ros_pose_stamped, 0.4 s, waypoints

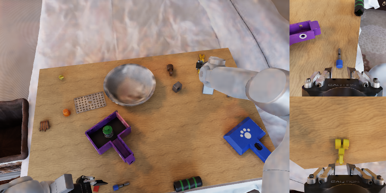R 805 -289 131, 75 -12 -65, 16 99 0, 26. L 241 128 117, 21 -59 -78, -94 -34 1, 34. Camera 86 -6 977, 53 0 -85, 0 -100 0
right_pose: {position: {x: 0.8048, y: -0.2887, z: 0.1313}, orientation: {x: 0.073, y: 0.905, z: -0.036, w: 0.417}}
right_gripper: {position: 0.0263}
left_pose: {position: {x: 0.2407, y: 0.1280, z: 0.1172}, orientation: {x: 0.774, y: -0.538, z: 0.270, w: 0.196}}
left_gripper: {position: 0.0344}

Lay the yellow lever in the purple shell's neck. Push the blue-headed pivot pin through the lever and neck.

right_pose: {position: {x: 0.8345, y: -0.2930, z: 0.1047}, orientation: {x: 0.073, y: 0.905, z: -0.034, w: 0.417}}
right_gripper: {position: 0.0225}
left_pose: {position: {x: 0.2481, y: 0.1035, z: 0.0859}, orientation: {x: 0.774, y: -0.537, z: 0.271, w: 0.196}}
left_gripper: {position: 0.0304}
